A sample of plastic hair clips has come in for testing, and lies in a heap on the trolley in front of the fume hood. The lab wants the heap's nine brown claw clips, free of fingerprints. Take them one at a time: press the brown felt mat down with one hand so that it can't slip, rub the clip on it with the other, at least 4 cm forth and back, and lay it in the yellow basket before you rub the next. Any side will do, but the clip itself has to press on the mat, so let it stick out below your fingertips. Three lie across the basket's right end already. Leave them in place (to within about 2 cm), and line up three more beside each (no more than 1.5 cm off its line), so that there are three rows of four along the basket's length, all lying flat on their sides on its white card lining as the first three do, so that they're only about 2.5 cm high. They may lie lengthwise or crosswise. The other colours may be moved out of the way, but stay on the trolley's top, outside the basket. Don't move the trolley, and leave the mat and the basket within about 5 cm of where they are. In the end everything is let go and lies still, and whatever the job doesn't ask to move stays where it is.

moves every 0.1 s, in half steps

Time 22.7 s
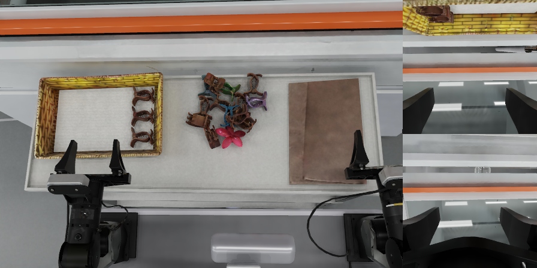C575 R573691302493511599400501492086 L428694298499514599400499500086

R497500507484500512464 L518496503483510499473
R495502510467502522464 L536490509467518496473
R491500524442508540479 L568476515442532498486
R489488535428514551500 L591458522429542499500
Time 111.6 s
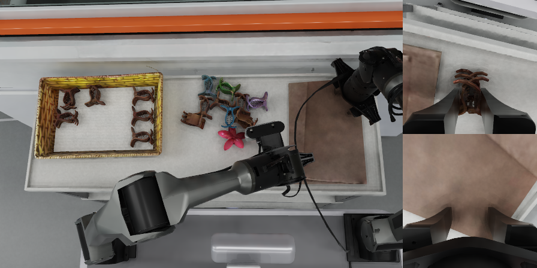C575 R568730330498600504454495588051 L522729291498598517403502478022

R505504478492496498500 L497504499501500502477
R505504478491496496500 L497504499499500503482
R505504478491496496500 L497504499499500503482
R505504478492496498500 L497504499499500503482
R505504478492496498500
R505506478491496496500
R505506478491496496500
R505504478492496498500
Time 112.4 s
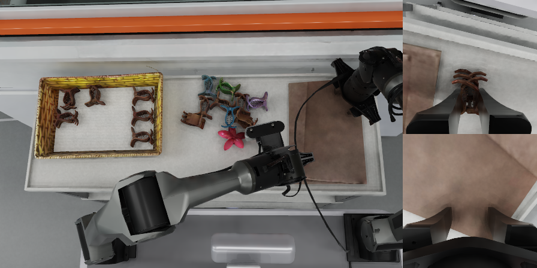C575 R568730330498600504454495588051 L522729291498598518403502477019

R505504478492496498500
R505506478491496496500
R505506478491496496500
R505506478492496498500
R505506478492496498500 L499476498502500499490
R506506480491496496500 L498452497502500496490
R505506478491496496500 L524440516503516482490
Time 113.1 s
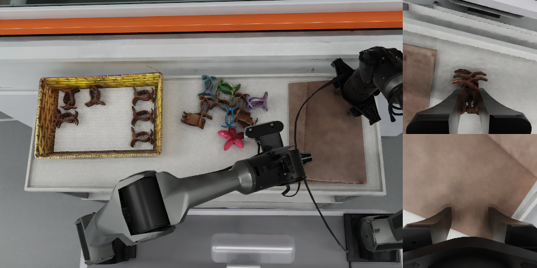C575 R568730330498600504454495588051 L521728291496598518403500478019

R505506478492496498500 L556426534503530463490
R506506480492496498500 L600432565513548441490
R505506478491496496500 L634444590522558424490
R505506478491496496500 L639454594522544435490
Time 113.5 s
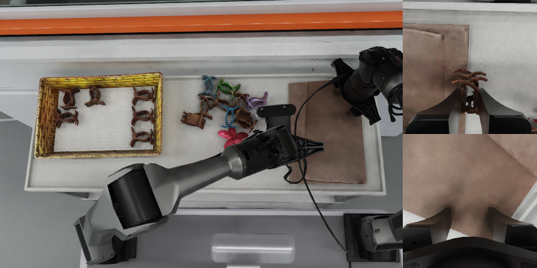C575 R568730330498600504454495588051 L533723301523595519403523503019

R505506478492496498500 L628460588518528452490
R505506478492496498500 L590484555512512469490
R505506478491496496500 L559496527508506474490
R505506478491496496500 L537496510507500477490
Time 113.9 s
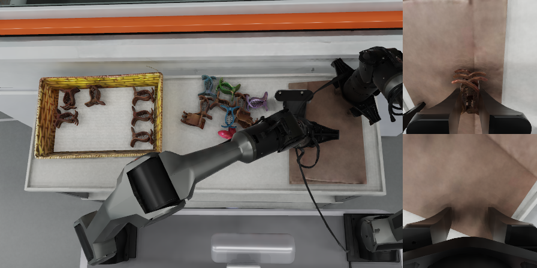C575 R568730330498600504454495588051 L543726308534592520406532513019

R505506478492496498500 L526508505505500481490
R505506478492496498500 L521506504504500484490
R505506478491496496500 L518504503502500487490
R505508478491496496500 L517504501500498488490
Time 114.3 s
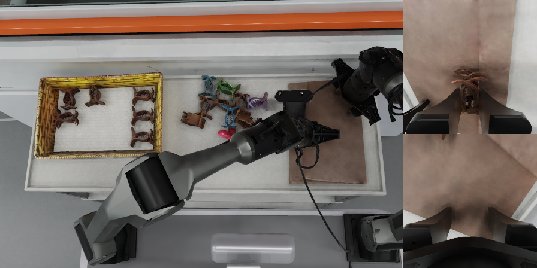C575 R568730330498600504454495588051 L544726309537590522407535513019

R505508478492496498500 L514504501501498490490
R506508480492496498500 L514504501501498490490
R505508478492496498500 L515504502501500490490
R505510478491496496500 L514504501499498491490
R505510478491496496500 L514504501499500491490
R505510478492496498500 L526496477501504490490
R506510480492496498500 L537490457501510490490
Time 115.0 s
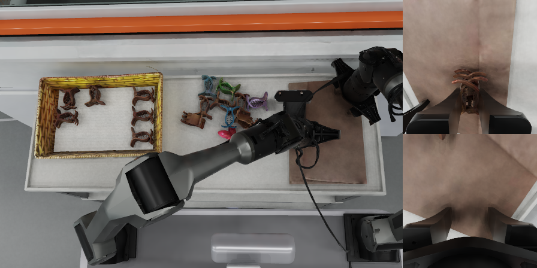C575 R568730330498600504454495588051 L544726309538590522407535514019

R505510478491496496500 L548490429499516491490
R505510478492494498500 L558492399498522489490
R505510478492496498500 L558496388497524490490
R505510478491496496500 L551496392498522492490
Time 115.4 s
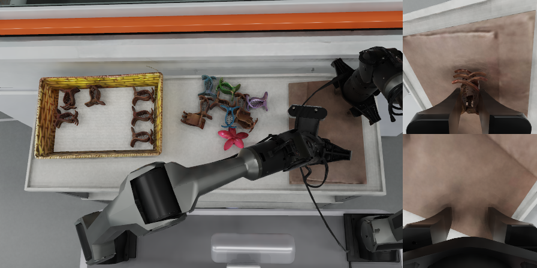C575 R568730330498600504454495588051 L550725298540589519410536524019

R505510478491494496500 L537496426496514493490
R505510478492496498500 L525498452495506491490
R505510478492496498500 L507496500496496493490
R505510478491496496500 L494496532496488493490
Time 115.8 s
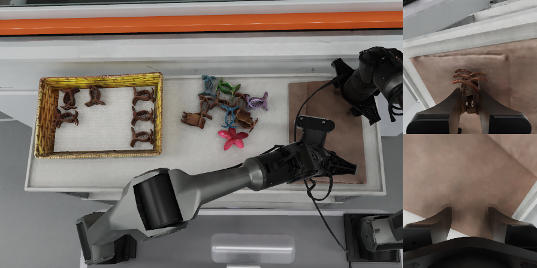C575 R568730330498600504454495588051 L552726293541590517411536527019

R505510478491496496500 L483494564495482491490
R505510478492496498500 L469494591498476492490
R506510480492496498500 L461494606500474493490
R505510478491496496500 L460496604501476495490
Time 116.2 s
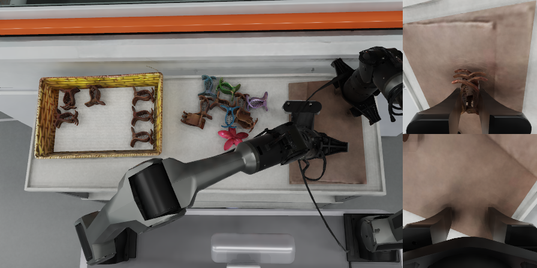C575 R568730330498600504454495588051 L548725304540590520409538515019

R505510478491496496500 L474496569501486495490
R505510478492496498500 L489496540501492495490
R505510478492496498500 L489466516502498496490
R505510478491496496500 L483438506503502498490
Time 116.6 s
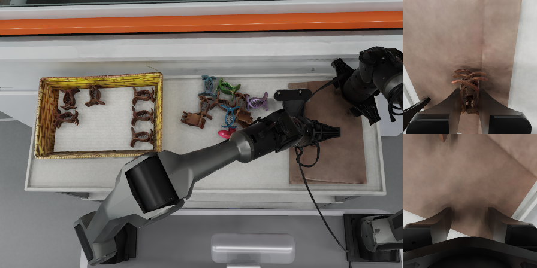C575 R568730330498600504454495588051 L544726309537590521407536511019

R505510478491496496500 L471404502504502500490
R505508478492496498500 L469368500507504496490
R505508478492496498500 L438368502512500493490
R505508478491496496500 L405384506516498495490
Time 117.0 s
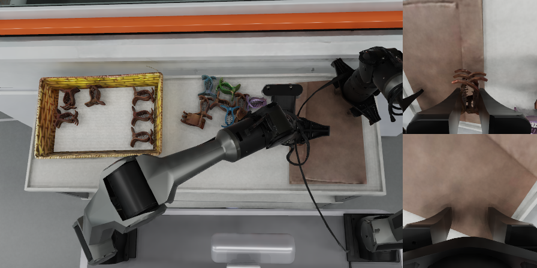C575 R568730330498600504454495588051 L535716308531593520405529511019

R505506478491496496500 L366420511517494501490
R505506478492496498500 L346448512516492507490
R505506478492496498500 L339460511514492508490
R505504478491496496500 L339466511512494509490
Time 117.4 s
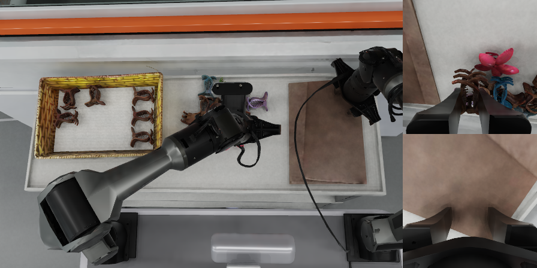C575 R568730330498600504454495588051 L508709308521594526402519508019

R505504478491496496500 L339472511511494510490
R505502478492496498500 L336478511507494512490
R505502478492496498500 L335484509503496512490
R505502478491496496500 L335488509501496513490
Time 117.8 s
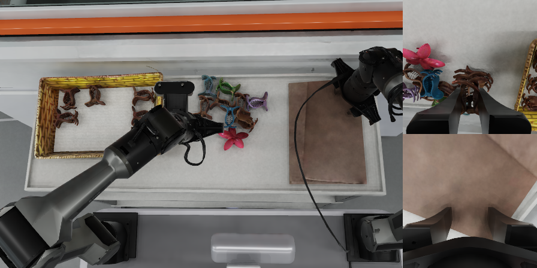C575 R568730330498600504454495588051 L474706309508596528400507503019

R505500478491496496500 L334492507499498510490
R505500478492496498500 L335496506495496508490
R505500478492496498500 L337496505494498506490
R505500478491496496500 L337498505493498504490
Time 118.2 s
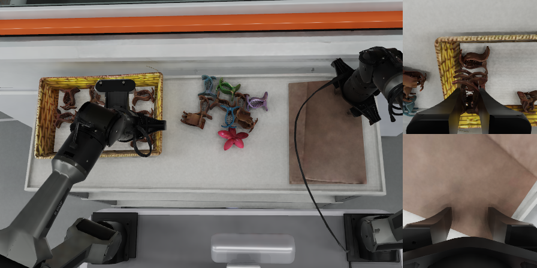C575 R568730330498600504454495588051 L443706309499597524400500499019

R505498478491496496500 L337498505494500501490
R505498478492496498500 L336498508493500500490
R505498478492496498500 L337498510
R505498478491496496500 L336496515498502497490
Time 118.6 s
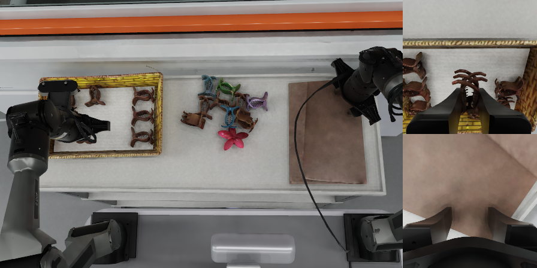C575 R568730330498600504454495588051 L413706307497598518400498497019

R505498478491496496500 L371526520
R505498478492496498500 L405554520503502493490
R507498477492496498500 L452568525506500494490
R505500478491496496500 L479570527510498497490
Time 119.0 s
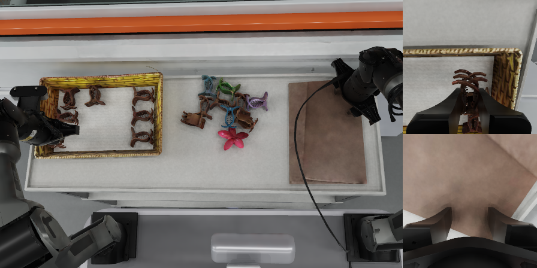C575 R568730330498600504454495588051 L398714306499599514400499499019

R505500478491496496500 L495546526510498497490
R505498478492496498500 L499522526511496498490
R505500478492496498500 L499506526511496498490
R505500478491496496500 L501502525510496497490
